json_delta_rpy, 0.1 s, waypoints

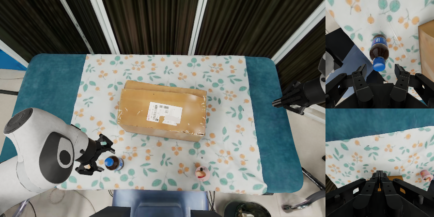R 520 -426 244, 5 37 -93, -99 14 0, 1. L 301 200 180, -16 -31 -94, 89 -46 0, 60. Camera 256 -13 839, 36 2 -93, 4 -100 -1

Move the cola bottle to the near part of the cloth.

{"right": {"position": {"x": -0.1, "y": -0.3, "z": 0.1}, "rotation": {"roll": 0.2, "pitch": -0.1, "yaw": -0.8}, "grip": 0.00}, "left": {"position": {"x": -0.2, "y": 7.0, "z": 28.2}, "rotation": {"roll": 0.1, "pitch": 0.1, "yaw": -0.1}, "grip": 0.74}}
